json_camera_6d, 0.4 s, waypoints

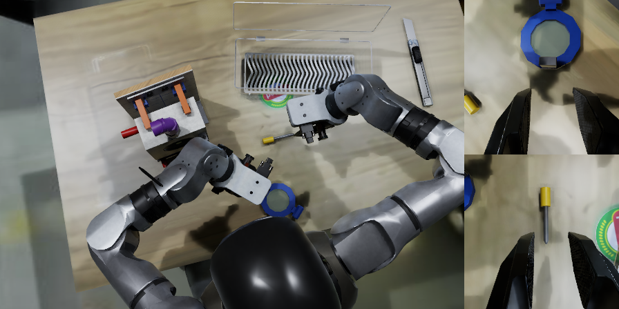R 126 -54 886, -54 28 79, -24 -96 17, 25. L 38 61 874, 50 31 81, -49 87 -3, 32. Camera 931, 0 -17 -99
{"right": {"position": [0.126, -0.054, 0.886], "rotation": [-0.806, 0.095, -0.584, -0.239, -0.956, 0.173], "gripper": 0.025}, "left": {"position": [0.038, 0.061, 0.874], "rotation": [0.715, 0.385, -0.583, -0.491, 0.870, -0.028], "gripper": 0.032}}

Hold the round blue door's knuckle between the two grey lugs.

{"right": {"position": [0.125, -0.054, 0.886], "rotation": [-0.806, 0.095, -0.585, -0.239, -0.955, 0.174], "gripper": 0.026}, "left": {"position": [0.051, 0.059, 0.879], "rotation": [0.736, 0.364, -0.571, -0.531, 0.833, -0.153], "gripper": 0.033}}
